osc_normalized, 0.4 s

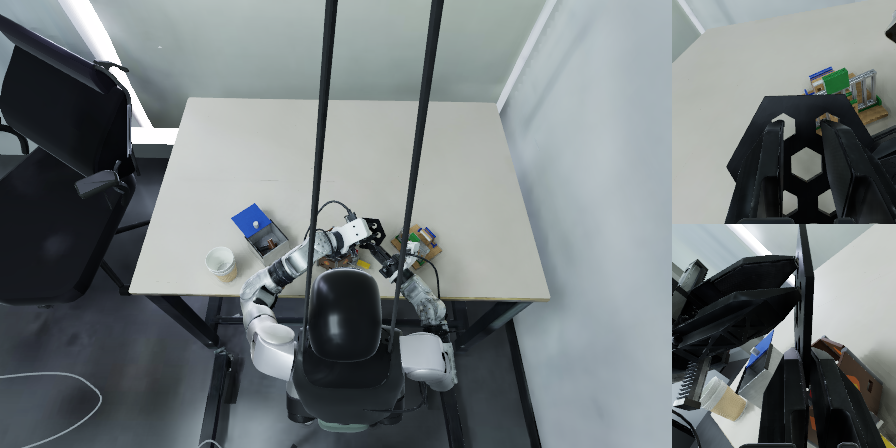R 307 -71 121, 75 66 5, 48 -49 -72, 3. L 332 -75 159, 46 -82 -33, -87 -36 -33, 20. Camera -163 33 1019, 51 -1 -86, 1 -100 2

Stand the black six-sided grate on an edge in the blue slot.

[0.002, -0.001, -0.007, -0.003, 0.004, -0.002, 1.00, -0.116, 0.155, 0.120, 0.000, 0.000, 0.000, 0.52]
